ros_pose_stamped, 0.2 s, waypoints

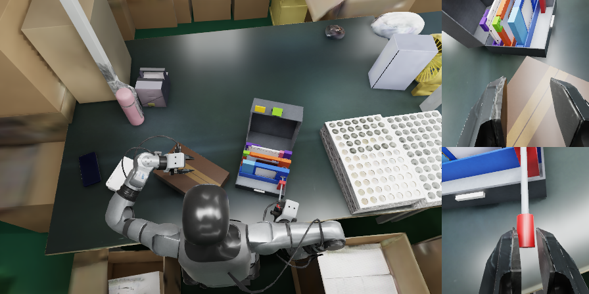R 141 -245 77, 74 -4 -68, -29 -92 -26, 15. L 278 78 238, 15 -82 -55, -95 2 -30, 36. Camera -131 -30 1120, 47 0 -88, -5 -100 -2
right_pose: {position: {x: 0.1410, y: -0.2452, z: 0.0770}, orientation: {x: -0.896, y: 0.188, z: -0.397, w: 0.062}}
right_gripper: {position: 0.0147}
left_pose: {position: {x: 0.2781, y: 0.0781, z: 0.2375}, orientation: {x: 0.563, y: -0.675, z: 0.415, w: 0.234}}
left_gripper: {position: 0.0364}

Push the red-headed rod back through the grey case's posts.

right_pose: {position: {x: 0.1478, y: -0.2464, z: 0.0781}, orientation: {x: -0.898, y: 0.184, z: -0.395, w: 0.063}}
right_gripper: {position: 0.0000}
left_pose: {position: {x: 0.2780, y: 0.0781, z: 0.2376}, orientation: {x: 0.563, y: -0.675, z: 0.415, w: 0.234}}
